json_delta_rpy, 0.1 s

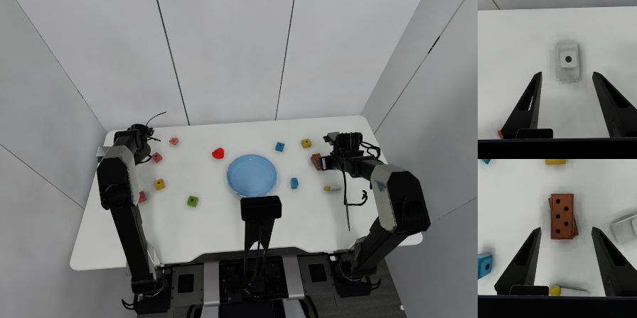R 368 -312 73, 63 9 -77, 14 -99 0, 58. L 374 467 73, 5 68 -73, 100 -5 3, 60. Camera -151 44 878, 56 -3 -83, -7 -100 -1

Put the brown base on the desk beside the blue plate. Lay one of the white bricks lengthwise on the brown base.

{"right": {"position": {"x": -0.3, "y": -0.1, "z": -0.8}, "rotation": {"roll": 0.0, "pitch": 0.2, "yaw": 0.2}, "grip": 0.59}, "left": {"position": {"x": 1.4, "y": 0.7, "z": -2.6}, "rotation": {"roll": 0.3, "pitch": 0.1, "yaw": 0.2}, "grip": 0.61}}
